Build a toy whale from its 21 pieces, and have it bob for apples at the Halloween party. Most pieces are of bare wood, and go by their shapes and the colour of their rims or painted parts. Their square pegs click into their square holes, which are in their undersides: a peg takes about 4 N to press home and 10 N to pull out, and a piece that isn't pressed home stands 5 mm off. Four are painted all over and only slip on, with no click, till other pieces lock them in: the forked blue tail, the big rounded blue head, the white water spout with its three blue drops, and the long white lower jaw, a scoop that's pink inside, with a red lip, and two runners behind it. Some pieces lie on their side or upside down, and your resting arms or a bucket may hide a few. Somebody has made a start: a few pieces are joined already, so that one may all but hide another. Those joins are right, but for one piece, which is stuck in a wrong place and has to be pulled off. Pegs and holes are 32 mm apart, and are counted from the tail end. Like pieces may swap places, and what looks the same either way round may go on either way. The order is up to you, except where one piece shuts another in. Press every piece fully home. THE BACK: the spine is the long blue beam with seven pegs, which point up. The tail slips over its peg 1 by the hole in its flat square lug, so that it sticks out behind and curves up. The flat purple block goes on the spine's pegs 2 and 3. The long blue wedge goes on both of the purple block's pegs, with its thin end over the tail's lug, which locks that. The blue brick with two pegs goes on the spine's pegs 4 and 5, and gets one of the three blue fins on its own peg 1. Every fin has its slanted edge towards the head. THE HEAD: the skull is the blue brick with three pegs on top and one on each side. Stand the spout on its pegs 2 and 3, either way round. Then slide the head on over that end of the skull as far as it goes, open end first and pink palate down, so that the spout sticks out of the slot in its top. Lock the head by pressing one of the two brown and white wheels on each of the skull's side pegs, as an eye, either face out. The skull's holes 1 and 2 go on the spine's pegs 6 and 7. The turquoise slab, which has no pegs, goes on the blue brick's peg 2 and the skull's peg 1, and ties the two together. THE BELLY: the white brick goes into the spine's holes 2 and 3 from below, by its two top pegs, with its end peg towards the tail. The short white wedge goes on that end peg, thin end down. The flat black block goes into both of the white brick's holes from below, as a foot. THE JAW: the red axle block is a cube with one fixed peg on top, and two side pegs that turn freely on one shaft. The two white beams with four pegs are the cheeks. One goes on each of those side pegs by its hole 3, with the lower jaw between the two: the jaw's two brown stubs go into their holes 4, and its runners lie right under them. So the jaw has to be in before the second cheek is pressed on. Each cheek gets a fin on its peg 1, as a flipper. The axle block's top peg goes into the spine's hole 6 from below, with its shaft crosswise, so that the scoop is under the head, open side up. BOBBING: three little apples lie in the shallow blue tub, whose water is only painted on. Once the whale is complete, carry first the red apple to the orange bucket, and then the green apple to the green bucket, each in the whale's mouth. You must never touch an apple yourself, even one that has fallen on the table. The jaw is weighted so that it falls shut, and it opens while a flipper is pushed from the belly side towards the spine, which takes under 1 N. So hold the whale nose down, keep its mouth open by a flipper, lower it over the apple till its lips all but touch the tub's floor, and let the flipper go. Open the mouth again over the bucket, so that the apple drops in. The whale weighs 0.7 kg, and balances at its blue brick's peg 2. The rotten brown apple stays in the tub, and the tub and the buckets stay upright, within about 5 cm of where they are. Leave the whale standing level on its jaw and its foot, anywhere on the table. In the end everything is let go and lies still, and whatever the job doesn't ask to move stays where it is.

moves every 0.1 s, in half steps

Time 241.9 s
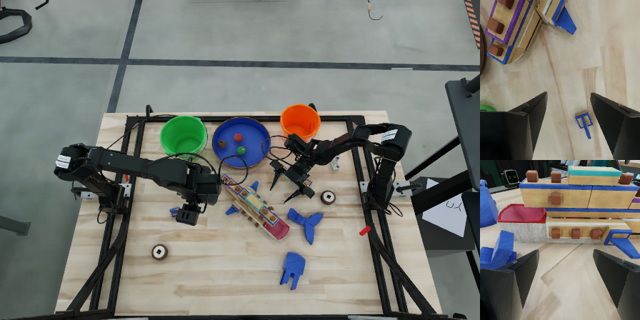C564 R523746331437541434426495568063 L458730324513599507482509402049

L420532480494464487500
L421538485493466488500
L427540488491468489500
L434542491492470491500
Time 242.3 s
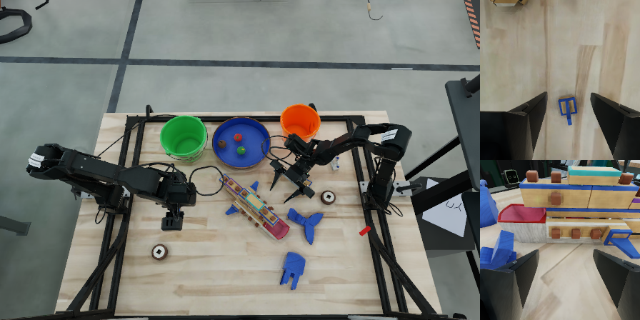C564 R523746331437541434426495568063 L442737321520598507505506400049

L441540496493472492500
L451538497493476492500
L461532498494482494500
L471524499497486495500
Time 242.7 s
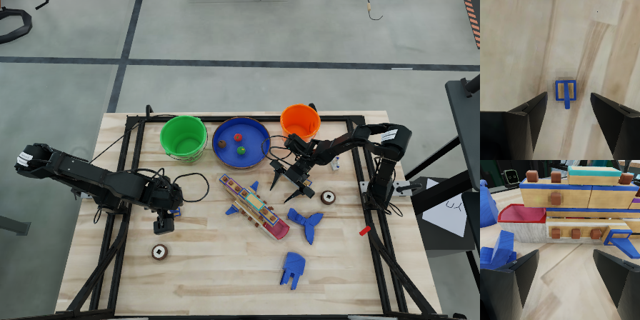C564 R523746331437541434426495568063 L433744321523597507521502402049

L481516500499492498500
L493506500
hold
hold
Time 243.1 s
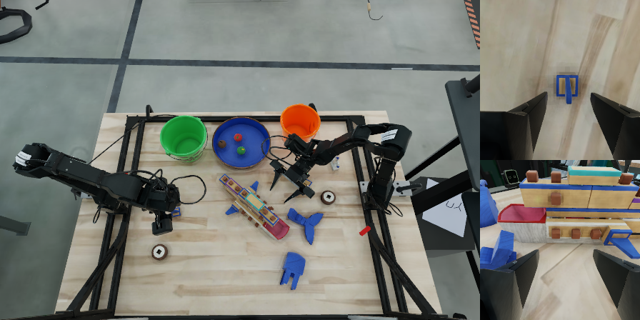C564 R523746331437541434426495568063 L431745320524597507523501403049

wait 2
L503512501
L505524501
L507530503
L505518501
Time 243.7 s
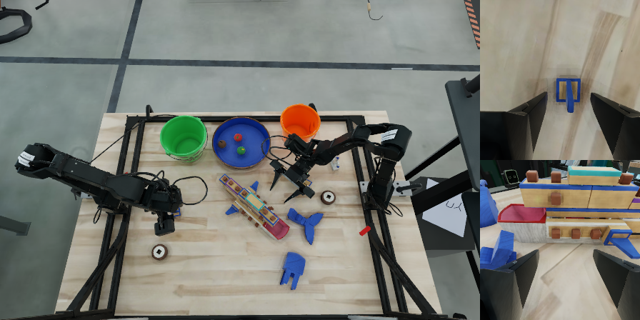C564 R523746331437541434426495568063 L433749321524597507523502403049

L505518501
L507524500
L503518501
L503512501
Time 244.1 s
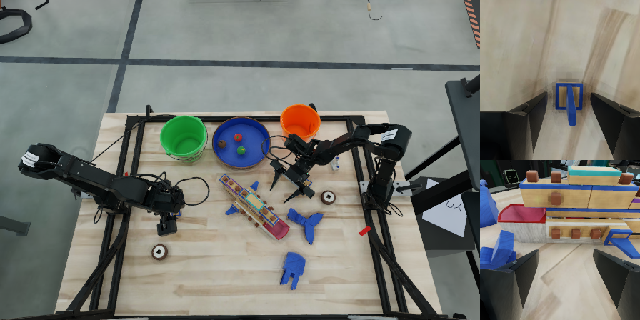C564 R523746331437541434426495568063 L433752321524597507523502403049

L503514501
L503514501
L502510499
L502504499498500501467
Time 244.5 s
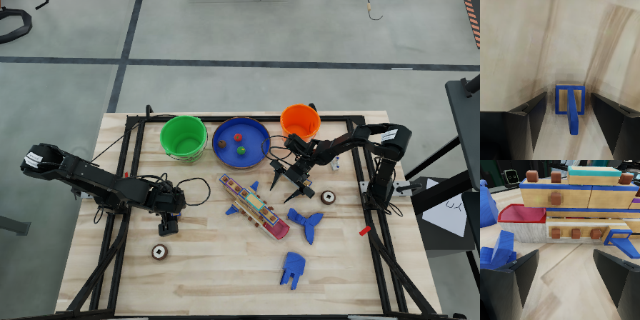C564 R523746331437541434426495568063 L434754321524597507523502403043

L500502500498500501467
L500502500500500500478
L500500500500500500486
L500500500500500500486
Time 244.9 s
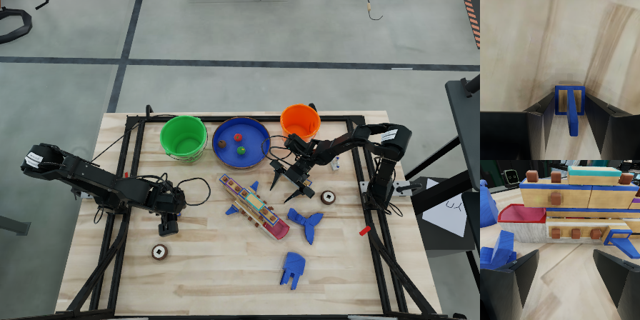C564 R523746331437541434426495568063 L434754321524597507523501403031

L502500499499500498486
L498470501
L498440501
L500422500
